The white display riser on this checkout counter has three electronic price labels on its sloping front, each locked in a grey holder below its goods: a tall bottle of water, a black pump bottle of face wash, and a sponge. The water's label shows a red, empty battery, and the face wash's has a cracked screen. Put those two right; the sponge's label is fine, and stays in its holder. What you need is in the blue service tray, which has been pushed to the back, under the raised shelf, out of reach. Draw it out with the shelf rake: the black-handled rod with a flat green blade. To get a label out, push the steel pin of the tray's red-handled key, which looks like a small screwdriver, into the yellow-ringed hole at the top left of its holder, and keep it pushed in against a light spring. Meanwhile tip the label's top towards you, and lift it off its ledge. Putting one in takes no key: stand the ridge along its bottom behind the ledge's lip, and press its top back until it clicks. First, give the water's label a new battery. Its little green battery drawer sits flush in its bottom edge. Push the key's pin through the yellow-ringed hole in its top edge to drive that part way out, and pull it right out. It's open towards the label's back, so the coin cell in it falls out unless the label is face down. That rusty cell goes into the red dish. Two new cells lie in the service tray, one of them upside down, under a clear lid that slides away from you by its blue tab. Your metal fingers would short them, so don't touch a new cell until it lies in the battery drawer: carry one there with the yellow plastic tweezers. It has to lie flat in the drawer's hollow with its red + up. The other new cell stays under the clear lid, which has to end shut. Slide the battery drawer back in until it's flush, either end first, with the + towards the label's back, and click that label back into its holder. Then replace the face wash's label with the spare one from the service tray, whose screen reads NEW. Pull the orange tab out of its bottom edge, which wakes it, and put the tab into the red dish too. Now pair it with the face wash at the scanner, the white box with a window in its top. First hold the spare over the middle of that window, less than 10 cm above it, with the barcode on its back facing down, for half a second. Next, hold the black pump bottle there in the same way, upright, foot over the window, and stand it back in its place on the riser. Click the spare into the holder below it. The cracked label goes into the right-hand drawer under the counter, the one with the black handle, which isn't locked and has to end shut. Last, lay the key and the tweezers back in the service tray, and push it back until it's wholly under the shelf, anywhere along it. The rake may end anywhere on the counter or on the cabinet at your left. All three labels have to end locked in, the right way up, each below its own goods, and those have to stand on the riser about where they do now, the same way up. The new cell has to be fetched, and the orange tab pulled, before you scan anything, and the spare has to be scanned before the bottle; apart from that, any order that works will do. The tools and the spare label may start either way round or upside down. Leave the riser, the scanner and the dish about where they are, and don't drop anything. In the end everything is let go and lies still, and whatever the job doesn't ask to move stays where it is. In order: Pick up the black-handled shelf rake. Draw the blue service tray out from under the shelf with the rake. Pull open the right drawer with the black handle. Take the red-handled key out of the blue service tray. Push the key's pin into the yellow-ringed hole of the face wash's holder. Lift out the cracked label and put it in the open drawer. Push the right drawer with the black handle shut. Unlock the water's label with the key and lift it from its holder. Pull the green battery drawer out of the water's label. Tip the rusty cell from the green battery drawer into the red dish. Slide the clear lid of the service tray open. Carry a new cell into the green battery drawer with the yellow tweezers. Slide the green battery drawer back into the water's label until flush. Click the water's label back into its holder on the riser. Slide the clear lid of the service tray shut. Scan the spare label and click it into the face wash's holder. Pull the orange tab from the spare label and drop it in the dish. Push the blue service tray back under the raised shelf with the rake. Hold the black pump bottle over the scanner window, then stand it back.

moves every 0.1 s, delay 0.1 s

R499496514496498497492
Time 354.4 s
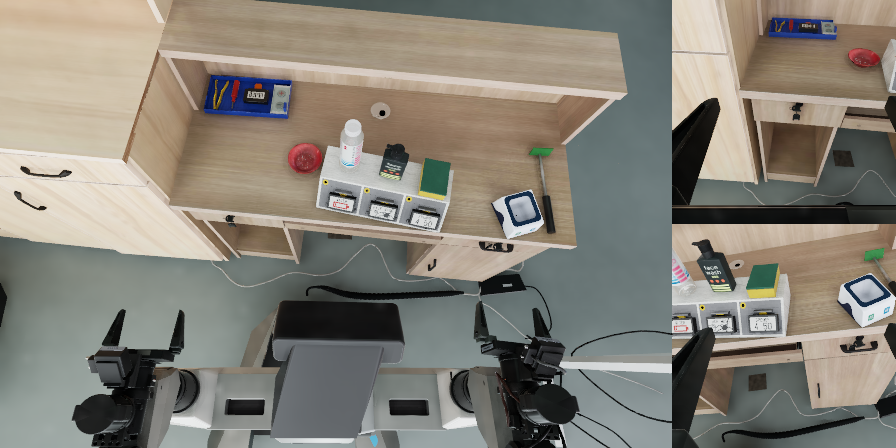C571 R587678273507517598599514490105 L421683272502511599600497498105

R498492529493497494492
R497493537489496493500
R503500539487498494493
R507504541488499495493
R517507541488503495500
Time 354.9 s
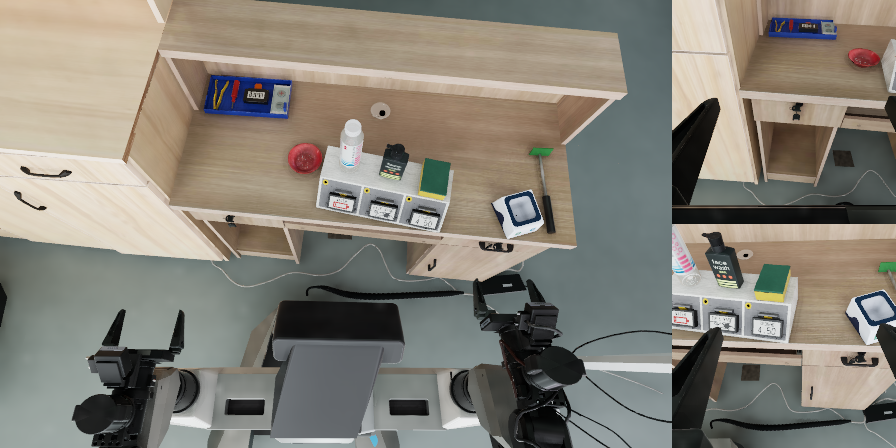C571 R584674284500524597600505499095 L421683272502511599600497498105

R510508527491501498500
R513509525492501499494
R516510529493500498494
R522512536492502497500
R516512524493502499500
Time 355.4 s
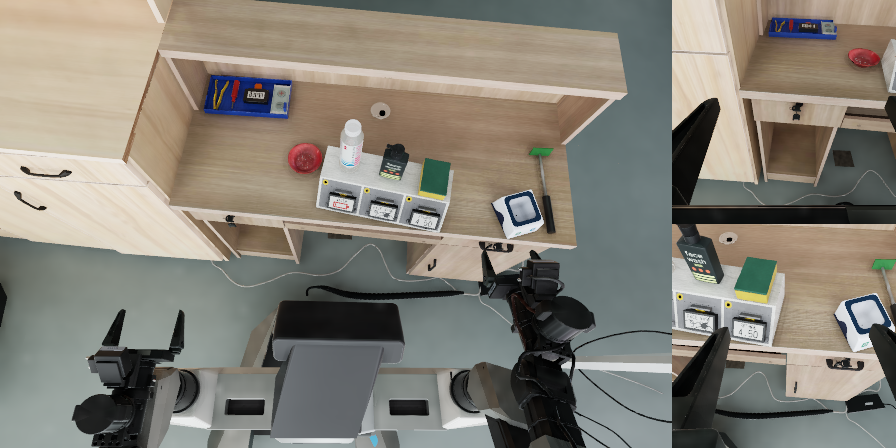C571 R591676300502535594600497499086 L421683272502511599600497498105

R516514522494501500494
R520514525495500499494
R526518530494501499500
R520516519495502500500
R521518516495502501494
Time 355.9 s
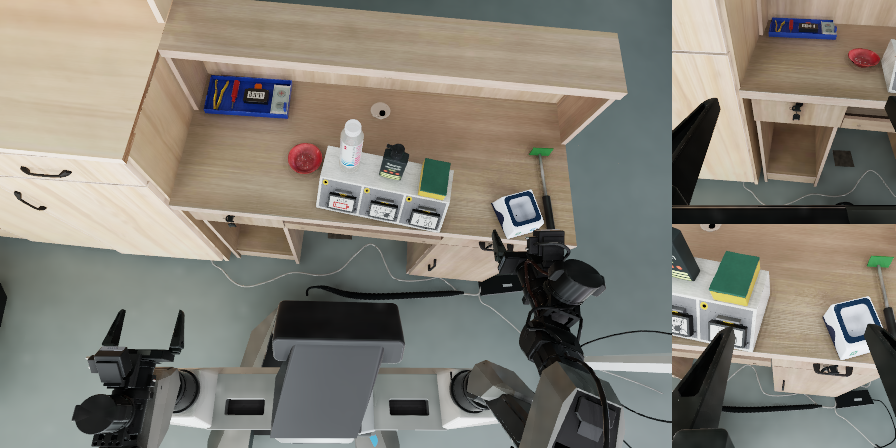C571 R598681312501542591600495501080 L421683272502511599600497498105

R524518518496501500494
R531522523495502500500
R522518515496502501500
R523520512496502501495
R526521513497501500495
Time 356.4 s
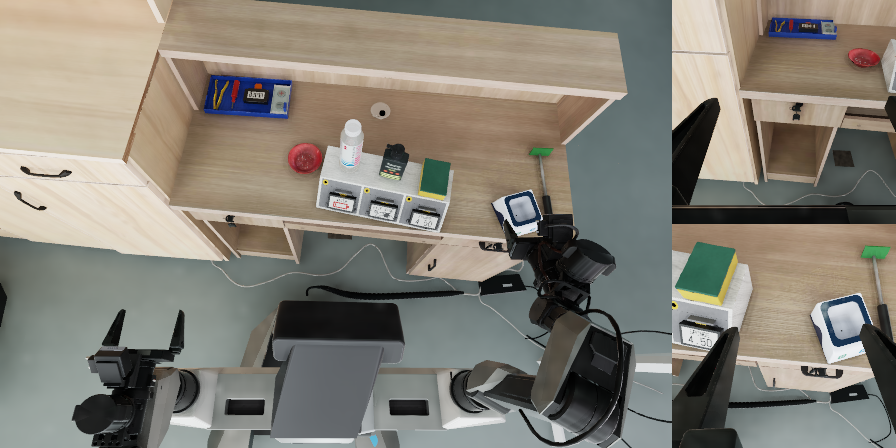C571 R607687319501546589600495501075 L421683272502511599600497498105

R533526516496502500500
R523520510496502501500
R523521508497502502495
R527522509498501501495
R534529510497502501500
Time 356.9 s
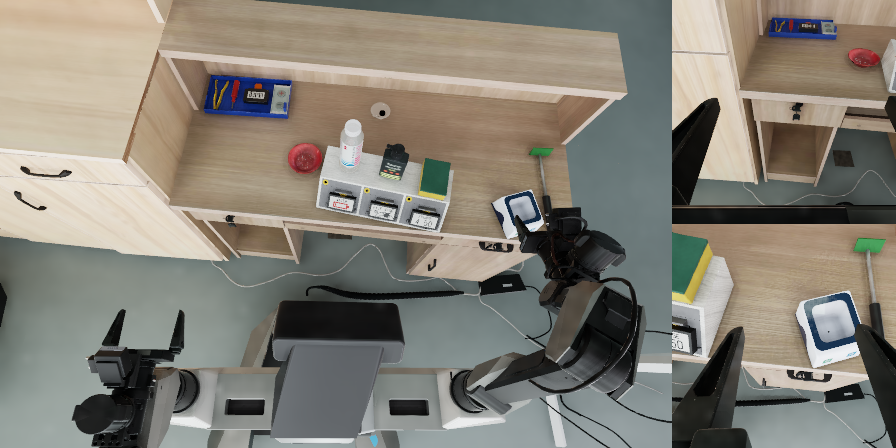C571 R616694324501548588600495502068 L421683272502511599600497498105

R524522506497503501500
R523523503497503501494
R526524504498502501494
R533530504498502501500
R523524502498502501500
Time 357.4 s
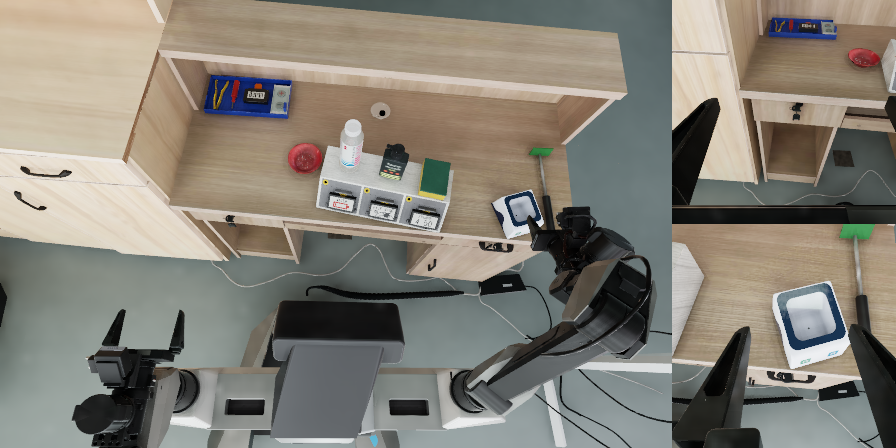C571 R628704328501550586600496501060 L421683272502511599600497498105

R523525500498502502495
R526526500498502501495
R533531499498503501500
R522523498498502502500
R521525497499502502493
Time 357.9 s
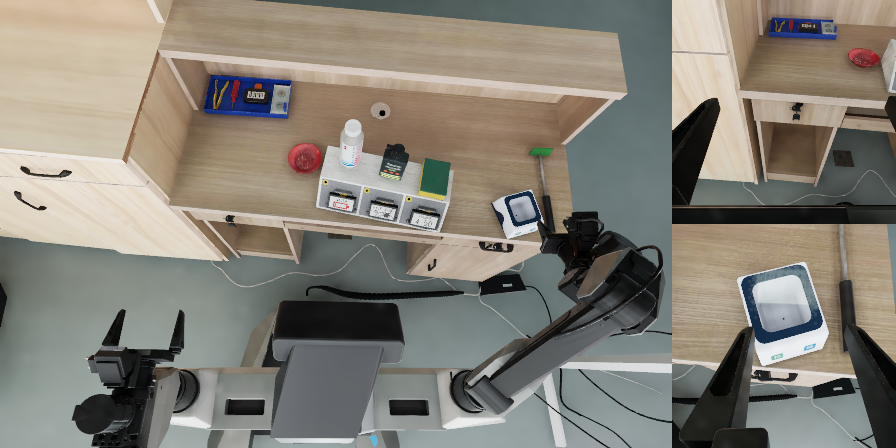C571 R638714328501552586600497500055 L421683272502511599600497498105

R524527498499502501493
R529535496498503501500
R520526496498502501500
R519526496499502502493
R522529497500502501493
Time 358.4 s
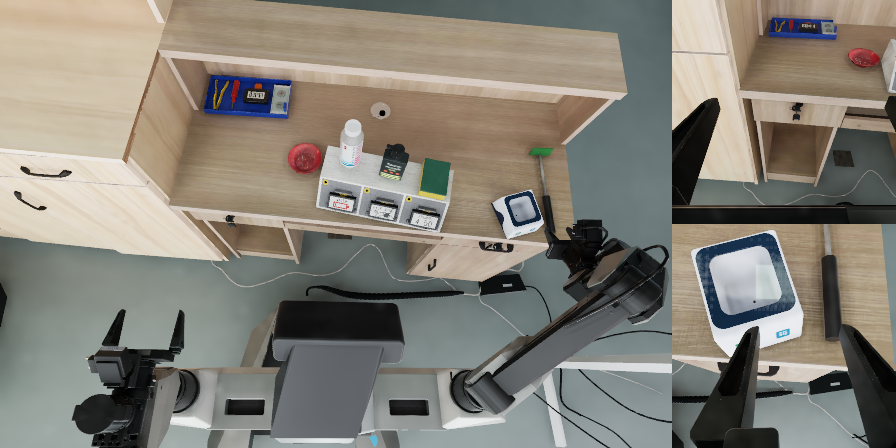C571 R647725328502553585600498499048 L421683272502511599600497498105

R525533496499503501500
R517528495498502502500
R514523498499502501489
R512520501500502501489
R511519501500501501493
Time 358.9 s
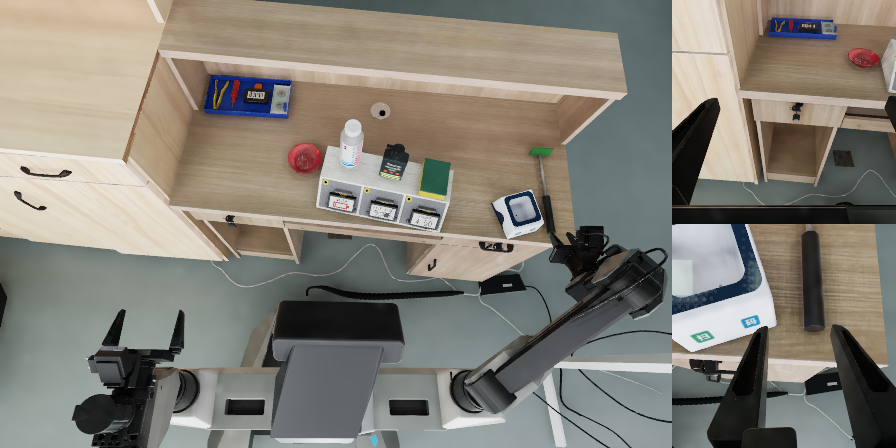C571 R655735328503552585600499497035 L421683272502511599600497498105

R510517500
R509514500
R508512500
R506510500
R506510499
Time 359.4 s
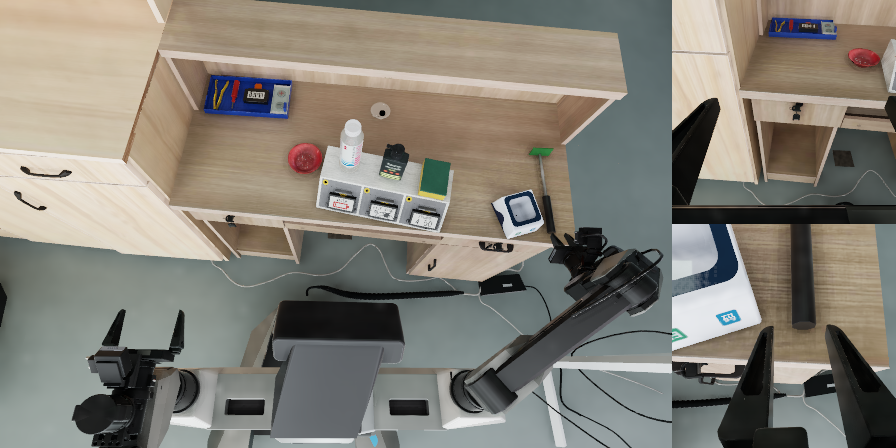C571 R658741329502552585600500497031 L421683272502511599600497498105

R506509499
R507509500500502500500
R506506499
R504504499
R503502499
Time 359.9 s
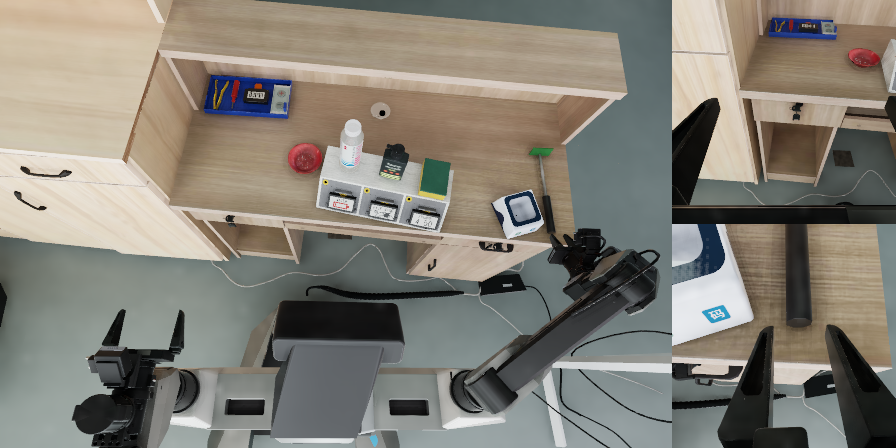C571 R659744329502552585600500497031 L421683272502511599600497498105

R503501499
R503501499
R503501499
R503501499
R502501499
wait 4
R499505508
R499510514499500500500
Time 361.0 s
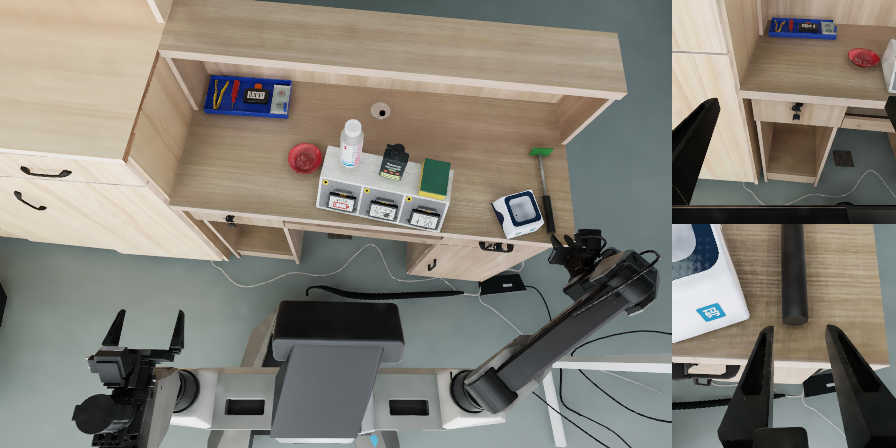C571 R659744329503552585600500496031 L421683272502511599600497498105

R497512517
R495509511
R496508509
R497507508
R497507509
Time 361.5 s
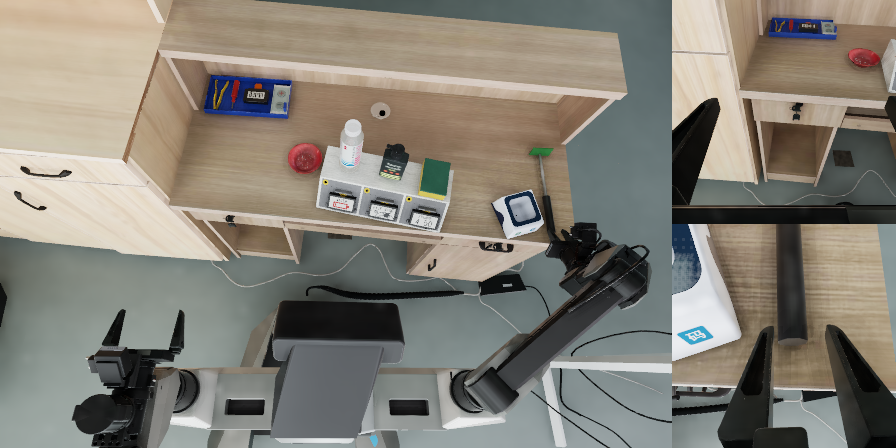C571 R660748334504553585600500495031 L421683272502511599600497498105

R497507508
R498506506
R498505506
R497505507
R497505507
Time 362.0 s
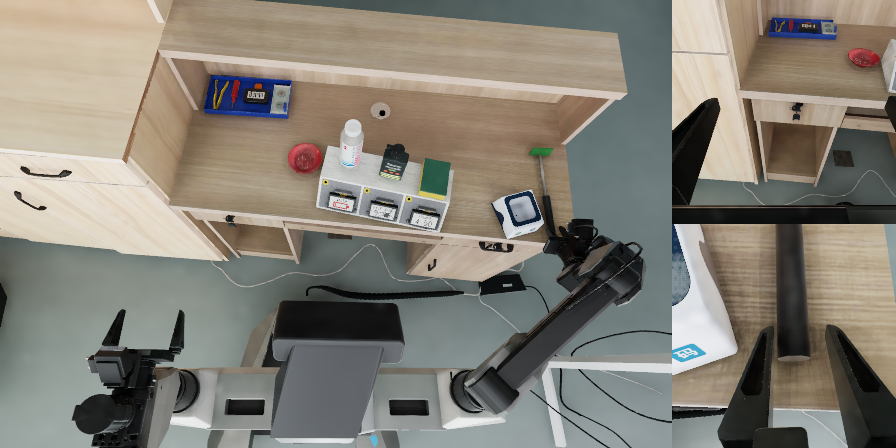C571 R661750338504553585600500495031 L421683272502511599600497498105

R497504504499499501469
R498503502499499501469
R498501501500499501481
R498501500500499500481
R498502500500500500481
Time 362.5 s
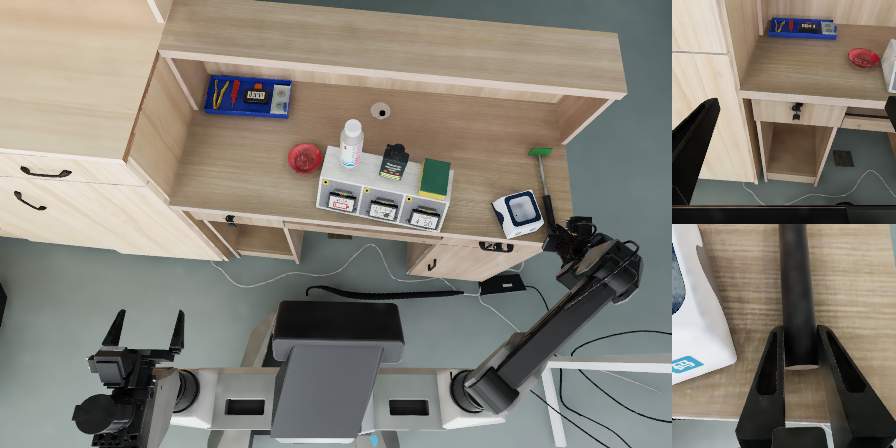C571 R660751339504553585600500495020 L421683272502511599600497498105

R498502500
R497501500
R498501500
hold
hold
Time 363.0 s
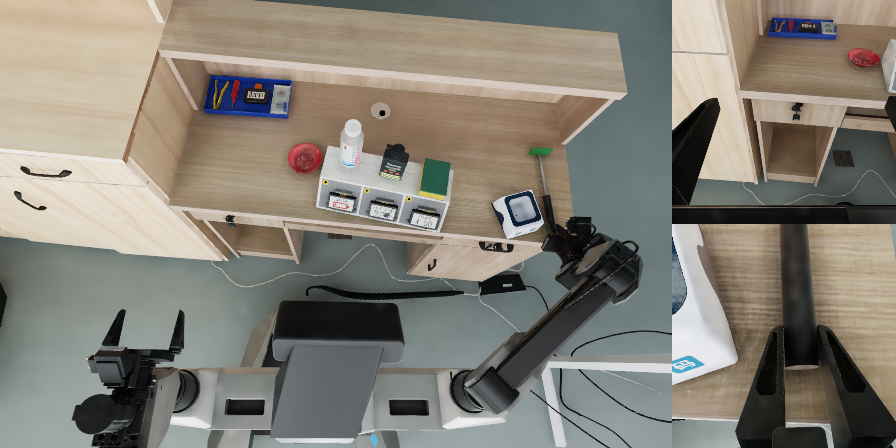C571 R660751339504553585600500496020 L421683272502511599600497498105

hold
R500486497
R500471493
R502470493
R504461495502500498490
R500458492501499499490
R500464494
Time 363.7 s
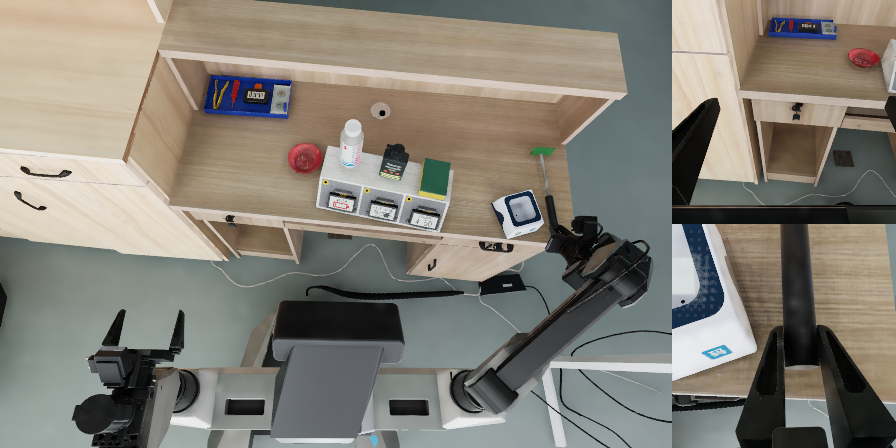C571 R658743335501555583600503496020 L421683272502511599600497498105

R494464493502500501490
R485468488500500504490
R479466485499500505490
R478464486500499504490
R477464487500499505490
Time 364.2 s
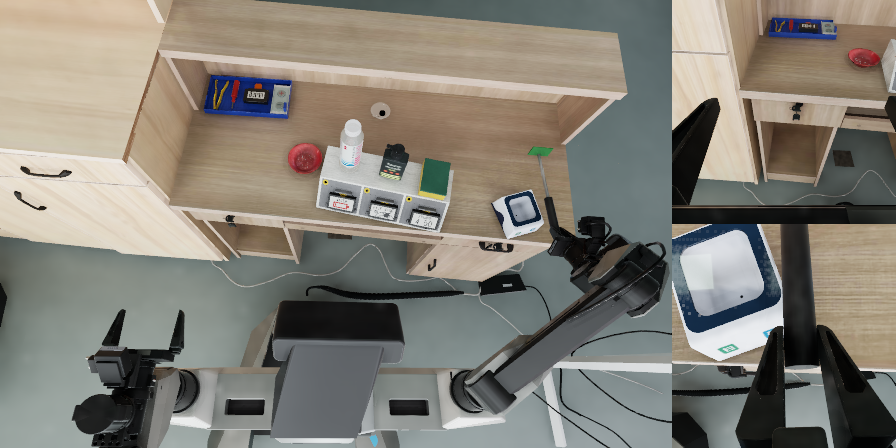C571 R650732330496558582599511497020 L421683272502511599600497498105

R476466487499499505490
R486475493
R486474492501499502490
R480473489500499504490
R475469486499499506490
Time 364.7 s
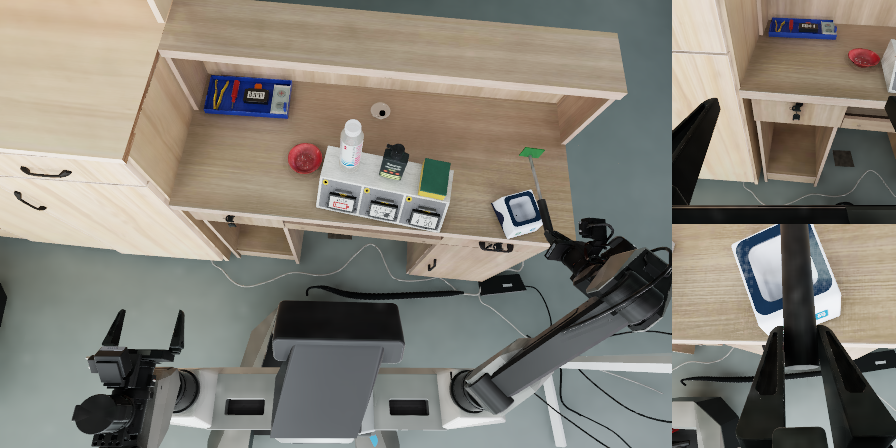C571 R639722324489560579598521497020 L421683272502511599600497498105

R486475493
R486476492501499502490 L498493504500499495500
R480475488500499504490 L497487508499498490500
R475470485499499505490 L498486511497499487500
R486476493 L499499511492500492500
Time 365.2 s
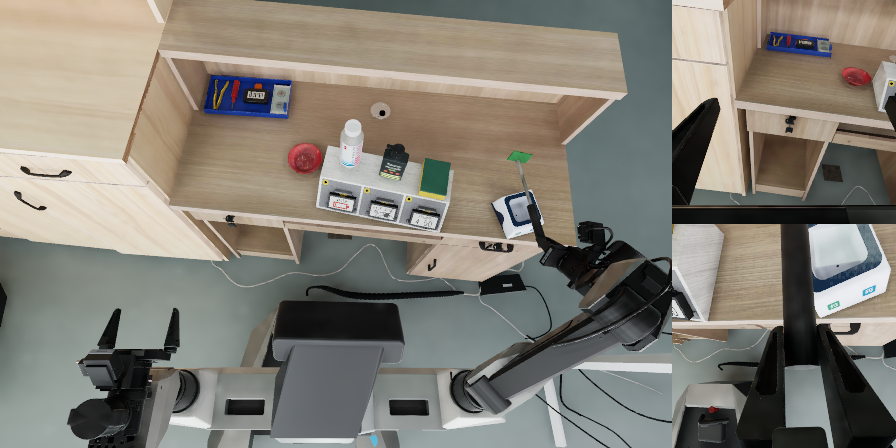C571 R630715318482561577595531497020 L420679272501506600600490500105

R485476493501499502490 L501506516486501493492
R479475489500499505490 L499506522484499489492
R474470486499499506490 L498501527483498484495
R485477492 L498501527483499484500
R485477492501499501490 L499497534482498479495
